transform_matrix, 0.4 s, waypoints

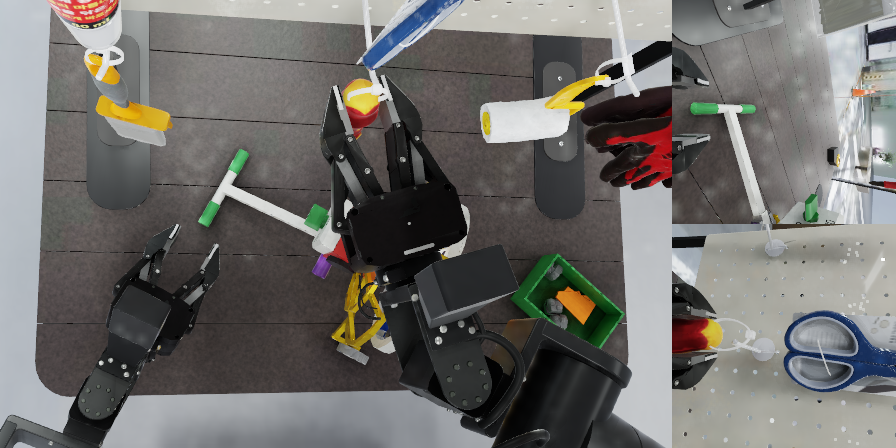R 595 97 364, 96 28 -5, 28 -96 4, 30. L 511 224 53, 80 -42 -42, -47 -88 -1, 42. Camera 446 212 856, 12 -19 -98, -1 -98 19
right matrix: 0.042 0.278 0.960 0.595 0.051 -0.960 0.276 0.097 0.998 0.037 -0.054 0.364; gripper: 0.030
left matrix: 0.371 -0.466 0.803 0.511 -0.201 -0.885 -0.421 0.224 0.907 -0.005 -0.422 0.053; gripper: 0.042

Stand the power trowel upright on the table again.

right matrix: 0.044 0.281 0.959 0.605 0.057 -0.959 0.279 0.099 0.997 0.042 -0.059 0.359; gripper: 0.010
left matrix: 0.371 -0.466 0.803 0.511 -0.200 -0.885 -0.421 0.224 0.907 -0.005 -0.421 0.053
